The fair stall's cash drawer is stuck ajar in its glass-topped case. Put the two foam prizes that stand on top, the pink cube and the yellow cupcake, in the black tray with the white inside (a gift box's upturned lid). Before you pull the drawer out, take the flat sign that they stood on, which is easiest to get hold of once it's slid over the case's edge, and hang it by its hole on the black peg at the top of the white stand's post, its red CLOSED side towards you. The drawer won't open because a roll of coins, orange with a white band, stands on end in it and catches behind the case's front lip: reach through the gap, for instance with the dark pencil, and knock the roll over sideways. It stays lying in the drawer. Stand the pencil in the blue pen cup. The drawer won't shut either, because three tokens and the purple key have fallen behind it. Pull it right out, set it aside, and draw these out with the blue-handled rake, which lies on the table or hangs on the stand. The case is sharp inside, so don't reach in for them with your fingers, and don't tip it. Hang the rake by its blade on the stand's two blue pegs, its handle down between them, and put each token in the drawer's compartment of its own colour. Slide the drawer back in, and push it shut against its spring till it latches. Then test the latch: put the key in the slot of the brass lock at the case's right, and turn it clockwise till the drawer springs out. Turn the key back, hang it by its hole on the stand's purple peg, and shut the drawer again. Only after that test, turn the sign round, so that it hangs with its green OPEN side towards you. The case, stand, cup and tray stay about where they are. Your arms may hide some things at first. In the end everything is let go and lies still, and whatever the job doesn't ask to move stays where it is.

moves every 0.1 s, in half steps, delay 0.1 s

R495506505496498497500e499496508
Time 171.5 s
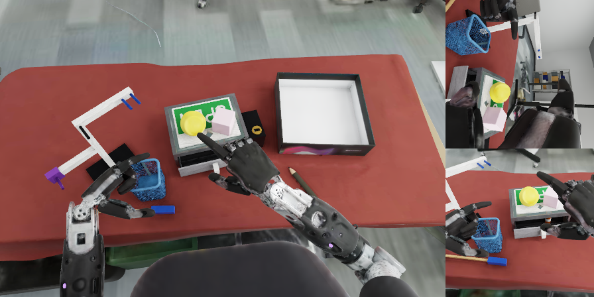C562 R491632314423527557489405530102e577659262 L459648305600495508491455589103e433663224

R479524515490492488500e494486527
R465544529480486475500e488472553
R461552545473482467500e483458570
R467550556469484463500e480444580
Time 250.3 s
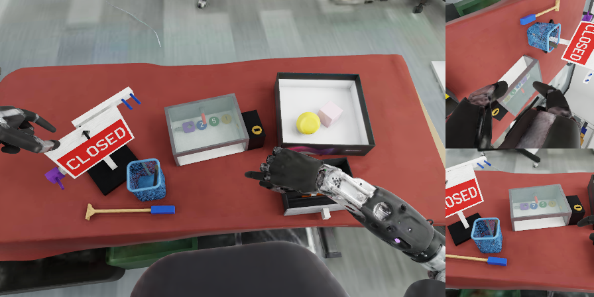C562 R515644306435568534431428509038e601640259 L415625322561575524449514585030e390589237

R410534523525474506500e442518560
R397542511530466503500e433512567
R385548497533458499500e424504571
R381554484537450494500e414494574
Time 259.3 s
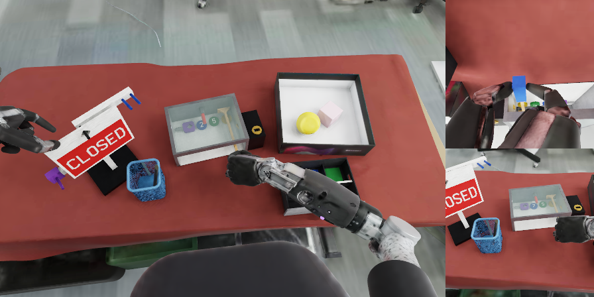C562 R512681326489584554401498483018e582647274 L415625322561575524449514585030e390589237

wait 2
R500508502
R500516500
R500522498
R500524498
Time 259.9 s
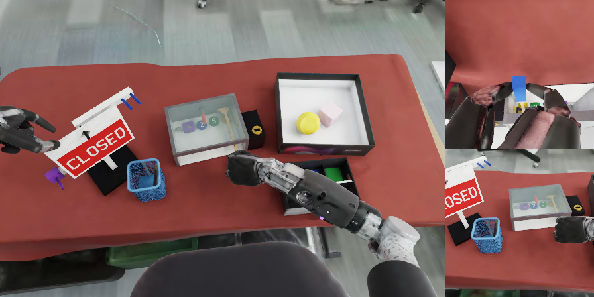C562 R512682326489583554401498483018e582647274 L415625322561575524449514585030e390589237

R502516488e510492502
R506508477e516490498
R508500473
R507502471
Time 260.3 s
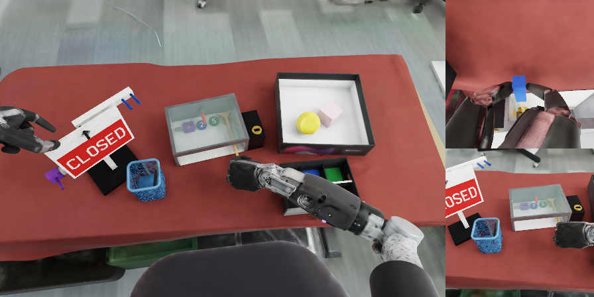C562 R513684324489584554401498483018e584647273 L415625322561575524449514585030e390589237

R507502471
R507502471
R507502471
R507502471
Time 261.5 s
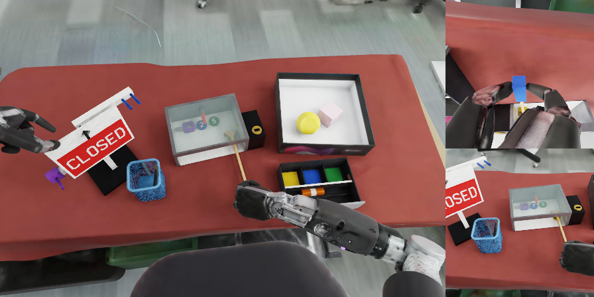C562 R517684307489584554401498483018e592647264 L415625322561575524449514585030e390589237

R509502471
R509502471
R507502471
R507502471
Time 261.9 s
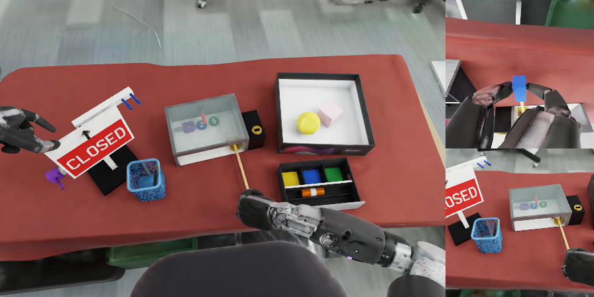C562 R519684301489584554401498483018e595647261 L415625322561575524449514585031e390589237

R509502471
R509502471
R507502471
R507502471
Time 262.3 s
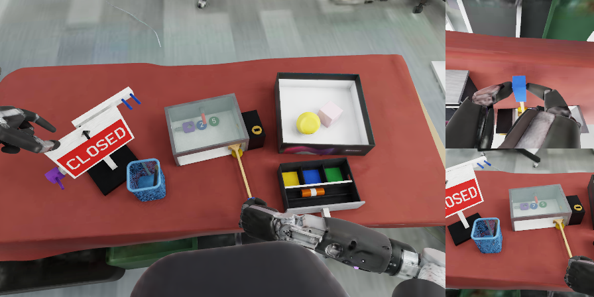C562 R520685295489584554401498483018e597647258 L415625322561575524449514585031e390589237

R507504471
R508506473
R508506473
R507504471
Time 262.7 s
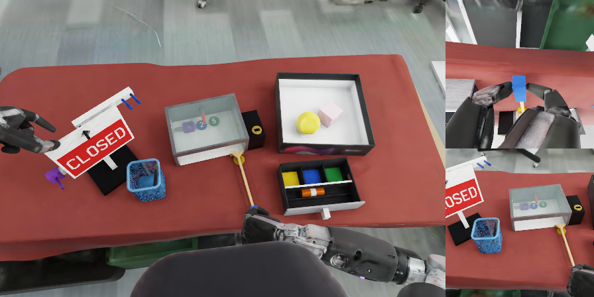C562 R521685290489583554401498483018e599646255 L415625322561575524449514585031e390589237

R507502471
R506500473
R505500481
R505502483
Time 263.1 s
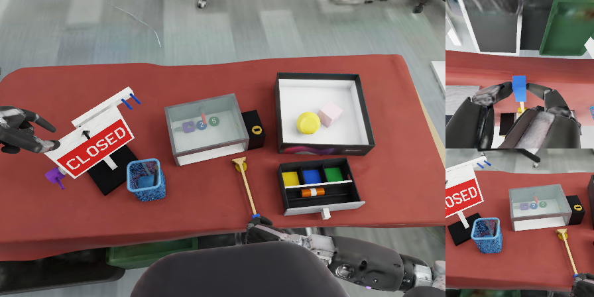C562 R523685285489584554401498483018e601645253 L415625322561575524449514585031e390589237

R505502481
R505502481
R505500483
R505500483
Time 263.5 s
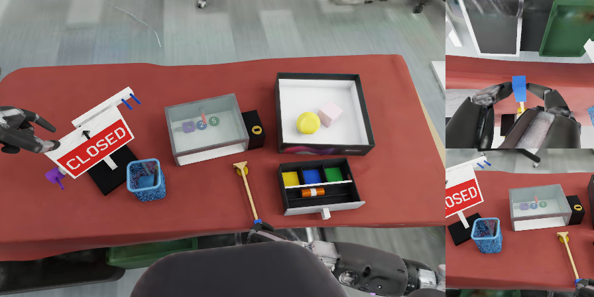C562 R523685282489584554401498483018e602645251 L415625322561575524449514585031e390589237

R504502484
R504502486
R502500490
R501490496
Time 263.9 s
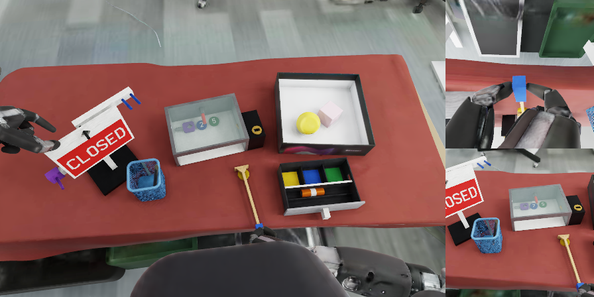C562 R524685279489584554401498483018e603644250 L415625322561575524449514585031e390589237

R500480502
R499476506
R499474506
R499484504
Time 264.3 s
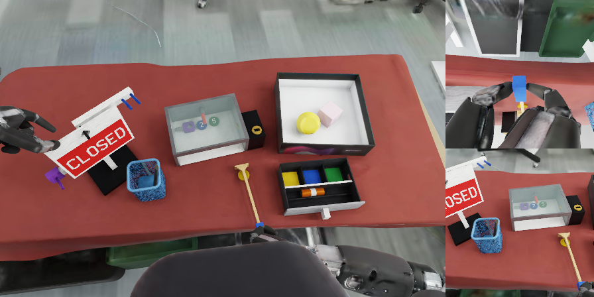C562 R524682279489584553401498483018e603644250 L415625322561575524449514585031e390589237

R500496502
hold
hold
R495504517e493506509
R483510560502500498490e473516530
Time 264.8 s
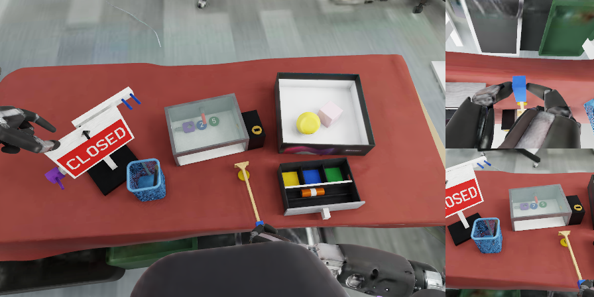C562 R524681280489584554401498483018e602644252 L415625322561575524449514585031e390589237

R465510608507500497490e451526557
R451500636509500497490e432526576
R443488637e423518579
R444478615502500502490e431508568
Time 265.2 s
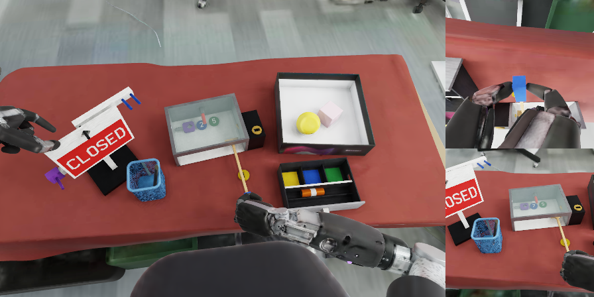C562 R516682302491582556402501483018e593648262 L415625322561575524449514585031e390589237

R461480571e453500543
R484492528e481500517
R497500506
hold
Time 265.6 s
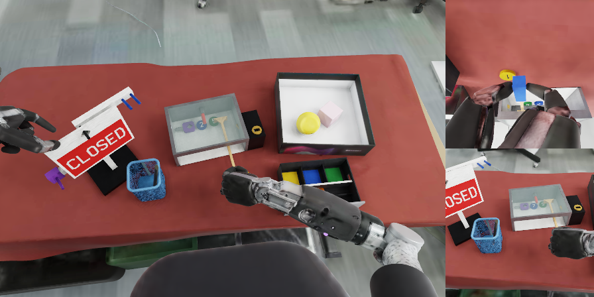C562 R509679315490582557402500483018e584649271 L415625322561575524449514585031e390589237

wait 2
R492504513e491500507
R476510539497498504490e469502519
R463514555495498503490e451504529
R469510546e458502526
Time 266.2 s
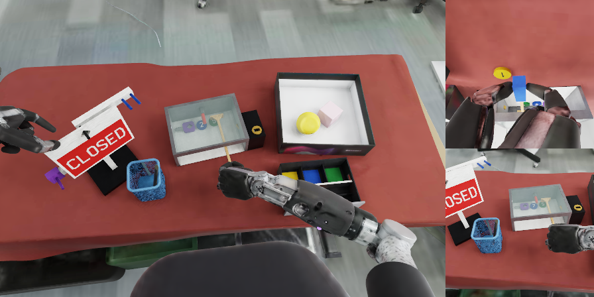C562 R506681320488582555402498482018e580649273 L415625322561575524449514585031e390589237

R485504520e480500511
R497500504
hold
hold
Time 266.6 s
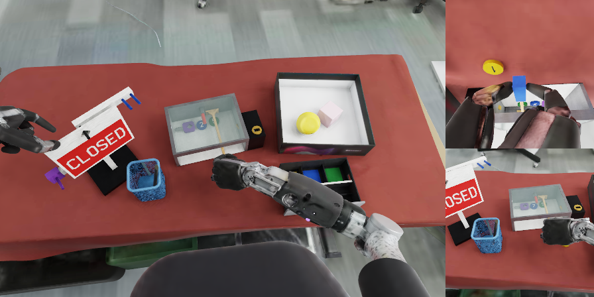C562 R503681324488583555402498482018e576649276 L415625322561575524449514585031e390589237

hold
R500508500
R500518500
R498524498
R498524498
R502516486
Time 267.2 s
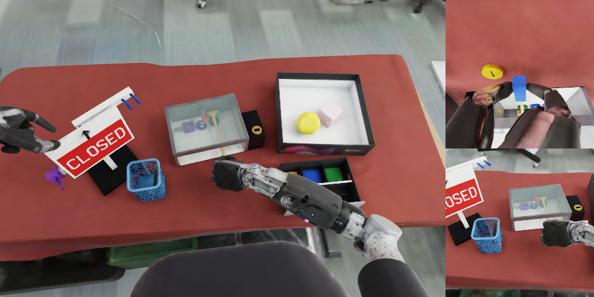C562 R503684324488583555402498482018e576650275 L415625322561575524449514585031e390589237

R506506475
R509502471e519496493
R506502473e519494495
R506502473
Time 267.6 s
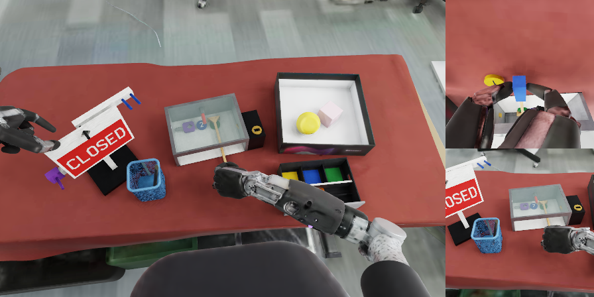C562 R504685320488583555402498482018e578650274 L415625322561575524449514585031e390589237

R507502471
R509502471
R509502471
R507502471
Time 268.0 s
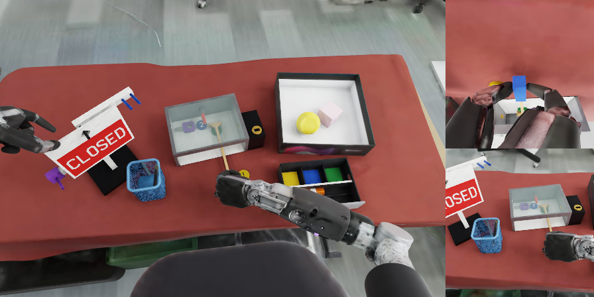C562 R506685314488583555402498482018e581650271 L415625322561575524449514585031e390589237

R507502471
R507502471
R509502471
R509502471
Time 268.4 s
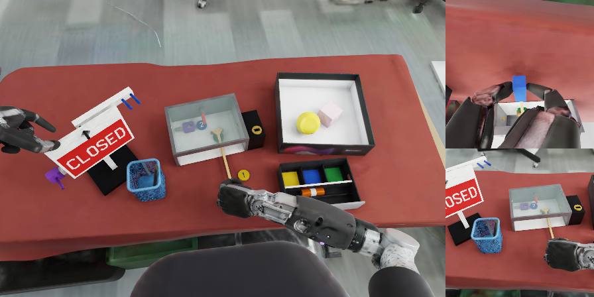C562 R507685309488583555402498482018e583651268 L415625322561575524449514585031e390589237

R507502471
R507502471
R507502471
R507502471
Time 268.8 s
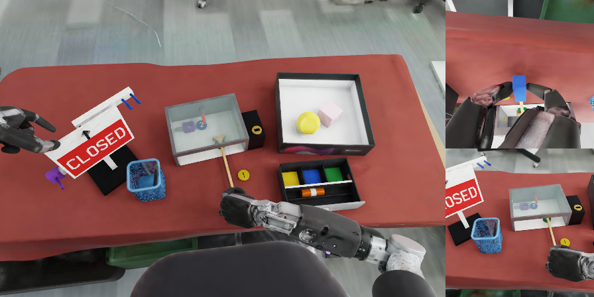C562 R508686303488583555402498482018e586652265 L415625322561575524449514585031e390589237

R507502471
R509502471
R509502471
R507500471
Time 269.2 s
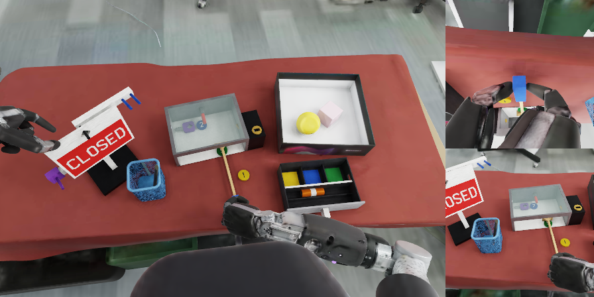C562 R510686297488583555402498482018e588652263 L415625322561575524449514585031e390589237

R507500471
R507502471
R509502471
R509504471
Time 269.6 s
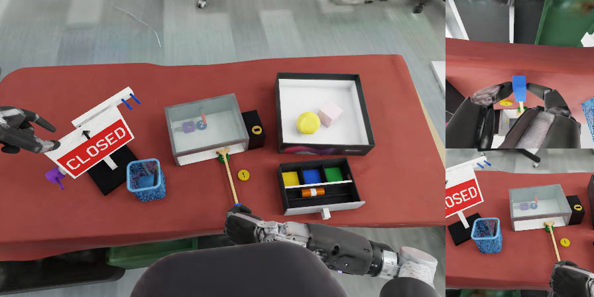C562 R511686292488583555402498482018e591652260 L415625322561575524449514585031e390589237

R506506473
R507506471
R507504471e508506473
R507502471e509508471
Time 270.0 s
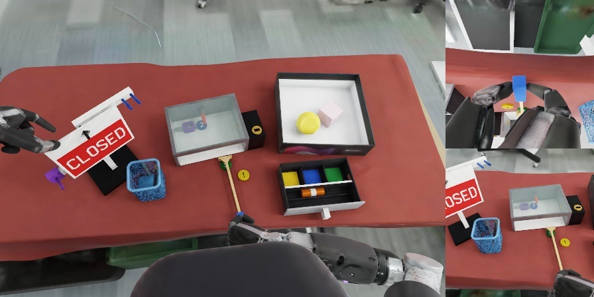C562 R513686286488583555402498482018e593652257 L415625322561575524449514585031e390589237

R506500473
R505500483
R504502484
R505502481
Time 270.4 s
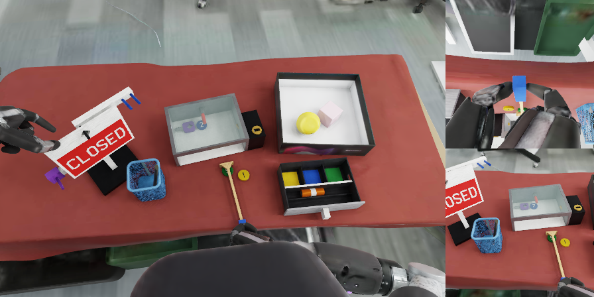C562 R514686282488583555402498482018e594653253 L415625322561575524449514585031e390589237

R505502479
R505500483
R504500484e504506476
R502500484e502508474
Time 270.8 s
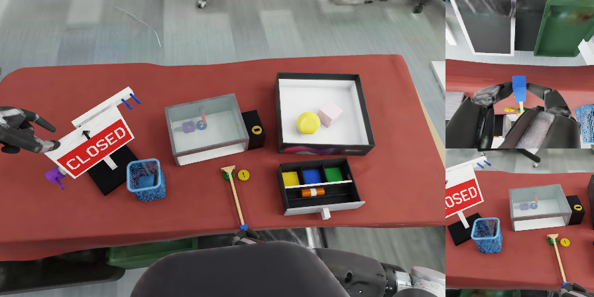C562 R515686278488583555402498482018e595652251 L415625322561575524449514585031e390589237

R500500484
R502500490
R500490498
R499480504
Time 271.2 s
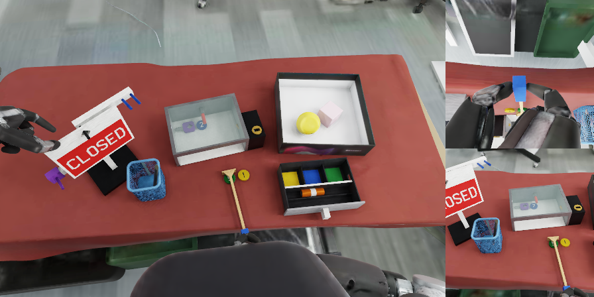C562 R515686276488583555402498482018e595653248 L415625322561575524449514585031e390589237

R499476506e496508489
R499476506e494510487
R498486502
R498494500
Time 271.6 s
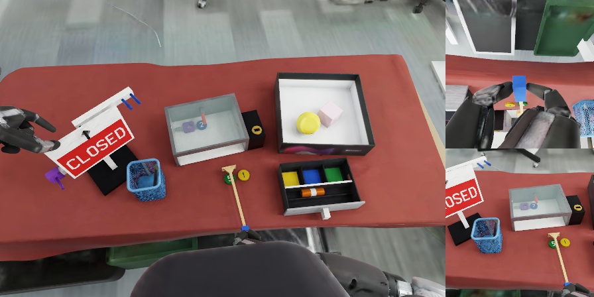C562 R515682277488583555402498482018e594654247 L415625322561575524449514585031e390589237

hold
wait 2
R495504517498502502490e494500511
R484510564495510505490e478504541
R468508616493518509490e458504575
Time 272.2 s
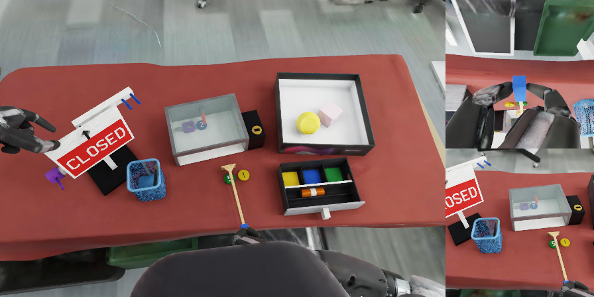C562 R514682280488584554401497483018e593655249 L415625322561575524449514585031e390589237

R458490643492524515490e446498591
R459474635491524519490e447490583
R472474593494516513490e463490555
R488488539499506506490e484494524
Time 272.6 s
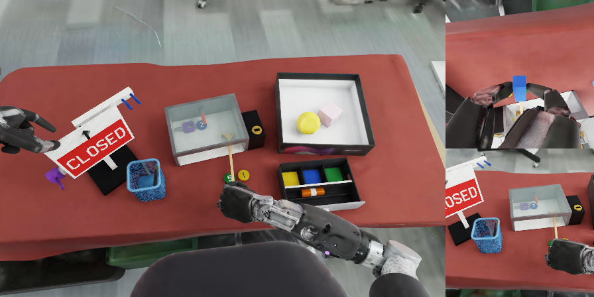C562 R506680306487586549401486499018e584654264 L415625322561575524449514585031e390589237

R497498508
hold
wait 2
R493504509502498498490e493498509
R475508529507488493490e474496526
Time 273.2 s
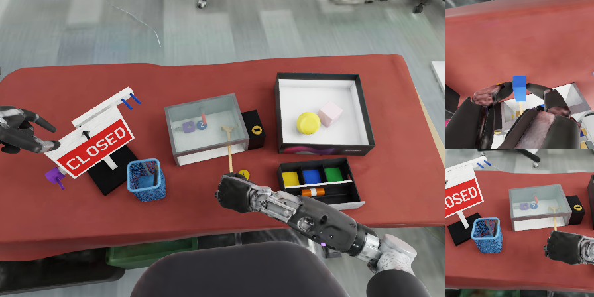C562 R505679309486586550401484500018e581653267 L415625322561575524449514585031e390589237

R457510546510478489490e453492543
R447510553512476486490e444486550
R452508549510478485490e446484546
R469504532506484489490e463488531
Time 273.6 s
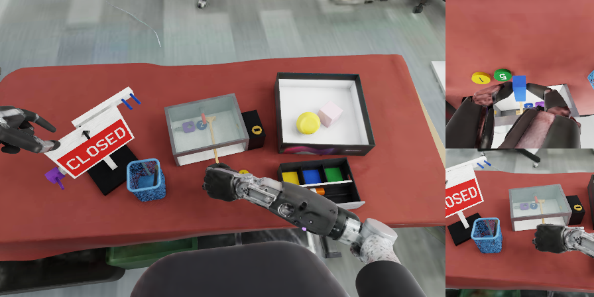C562 R496681318485584553402493484018e573652274 L415625322561575524449514585031e390589237

R489500519505496495490e484494514
R502496514
R502496510
R502496510
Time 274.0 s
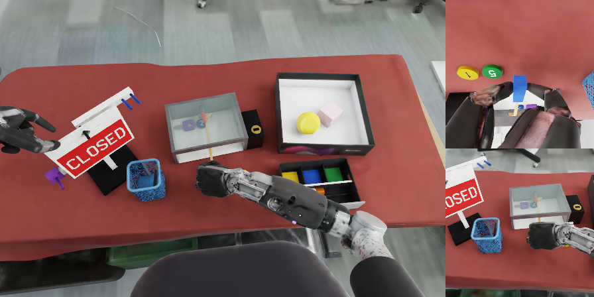C562 R493682320485584553402496479018e569651277 L415625322561575524449514585031e390589237

R502496510
R502496510
R502496510
R502496510
R502494510
R502494510
R502494510
R502496510
R502496510
R502496510
R502504510
R502512510
R505518509
R505520509
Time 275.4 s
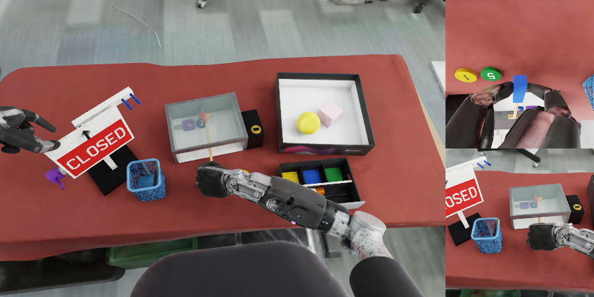C562 R493684320485583553402496478018e569651277 L415625322561575524449514585031e390589237

R507510497
R508500485
R508500475
R506502473
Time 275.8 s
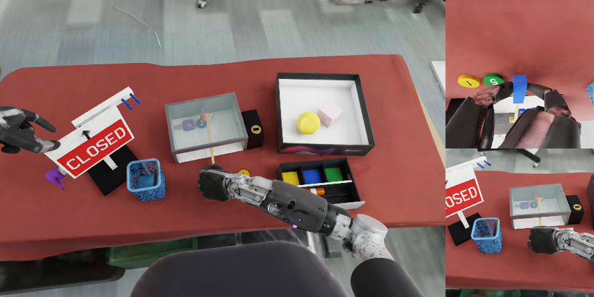C562 R494686318486583554402497480018e570652276 L415625322561575524449514585031e390589237

R506502473
R506500473
R509500471
R509500471
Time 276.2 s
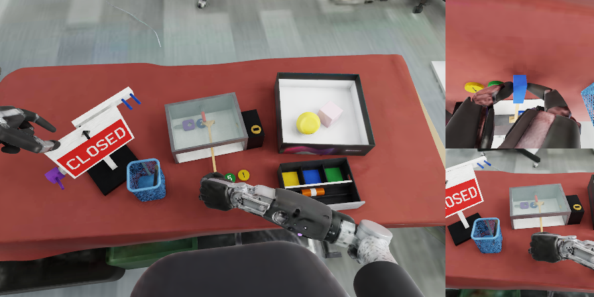C562 R496686313486583554402497480017e573653273 L415625322561575524449514585031e390589237

R506500473
R506500473
R509502471
R509502471
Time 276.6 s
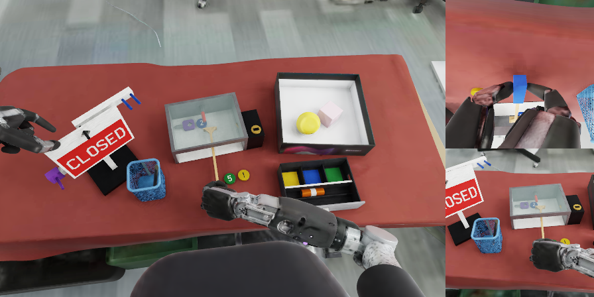C562 R497686307486583554402497480017e576654270 L415625322561575524449514585031e390589237

R508500473
R508500473500498500490
R510502473
R512502474500496500490
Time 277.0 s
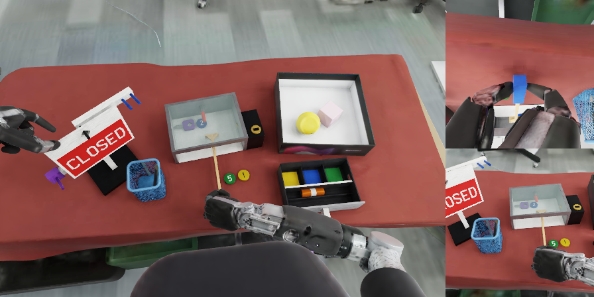C562 R499686301485583554402496479017e578655268 L415625322561575524449514585031e390589237

R514500474
R512500474500496500490
R512500476
R514500476500496500490
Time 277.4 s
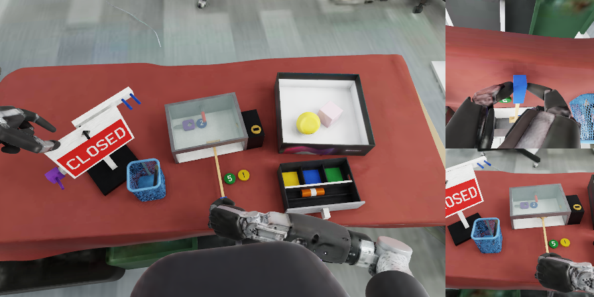C562 R501686296484583554403497477017e582654265 L415625322561575524449514585031e390589237

R514500474
R512500474500496500490
R514502474
R514502474500496500490
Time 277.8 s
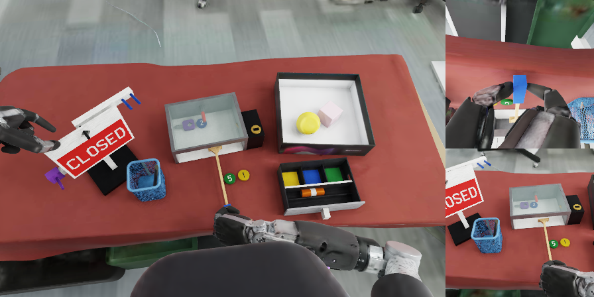C562 R504686291483583554403497474017e586654263 L415625322561575524449514585031e390589237

R512502474
R512504476500496500490
R512504474
R514502474500496500490
